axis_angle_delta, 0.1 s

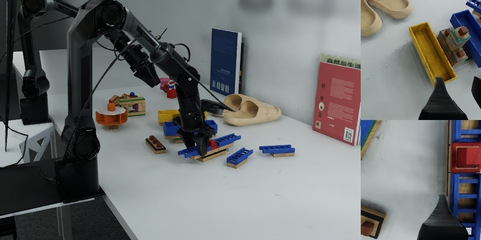R 325 -266 35, 24 6 -97, 26 -97 1, 40. L 340 51 157, 48 -47 -74, -65 -76 5, 38. Camera -200 -1169 451, 44 84 -30, 89 -46 1

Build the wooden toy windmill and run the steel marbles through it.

right position: 0.3 0.0 0.3; rotation: -0.03 -1.00 -0.09 1.4; gripper: 3.9
left position: 0.0 0.0 0.0; rotation: -0.78 0.21 0.59 0.1; gripper: 3.8
